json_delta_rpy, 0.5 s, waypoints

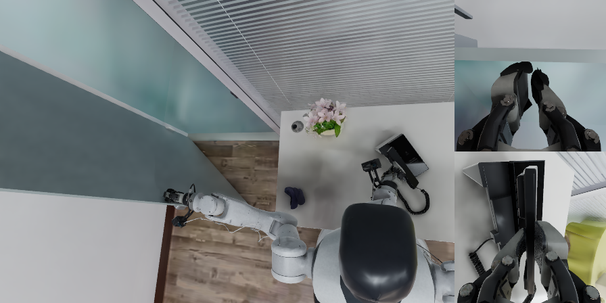R 382 -95 149, 79 -24 -57, 22 -76 62, 9. L 180 832 415, 11 99 -5, 1 5 100, 0. Camera 151 -3 1591, 17 42 -89, 9 -91 -41

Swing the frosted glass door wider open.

{"right": {"position": {"x": 0.0, "y": 0.1, "z": -0.2}, "grip": 0.00}, "left": {"position": {"x": -56.5, "y": 46.5, "z": 0.0}, "rotation": {"roll": -0.1, "pitch": 0.0, "yaw": 1.5}}}
